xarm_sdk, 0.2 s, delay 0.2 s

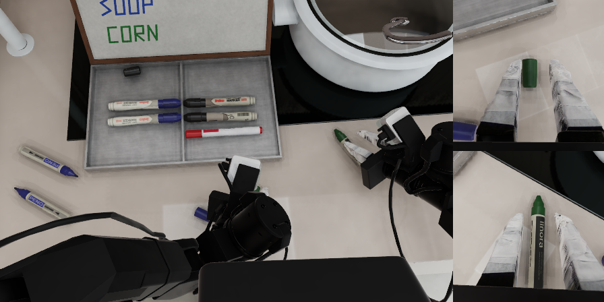R 348 -199 49, 70 45 -56, 54 -84 -1, 32. L 263 -13 52, 67 -32 -67, -33 -94 12, 27. Camera 99 39 684, 35 -1 -94, -3 -100 0
right.set_servo_cartesian([348.3, -199.3, 48.6, -179.4, -56.0, 32.2])
right.set_gripper_position(270)
left.set_servo_cartesian([262.7, -12.8, 51.9, 169.5, -47.4, -11.5])
left.set_gripper_position(223)

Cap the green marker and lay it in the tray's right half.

right.set_servo_cartesian([347.8, -200.2, 17.2, -179.8, -56.3, 32.0])
right.set_gripper_position(274)
left.set_servo_cartesian([262.8, -14.0, 20.7, 169.5, -47.3, -11.0])
left.set_gripper_position(231)
